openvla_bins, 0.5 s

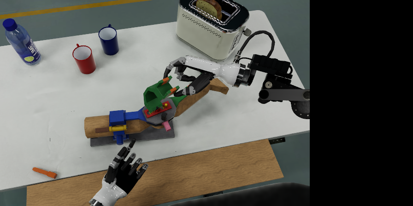R 40 -39 652, -80 52 -30, -57 -81 14, 38, tips -59 121 177, -64 181 194, -64 126 142, -82 132 131, -102 138 120. L -68 110 671, 19 -93 -33, 35 -25 90, 48, tips 19 117 184, 20 200 192, 28 136 142, 50 141 136, 71 145 129. Camera 867, 0 -46 -89

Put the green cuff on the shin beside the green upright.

101 156 141 98 96 146 0 128 128 128 128 128 128 128 128 128 128 128 128 128 128 128 148 108 138 109 171 121 153 128 128 128 128 128 128 128 128 128 128 128 128 128 128 128
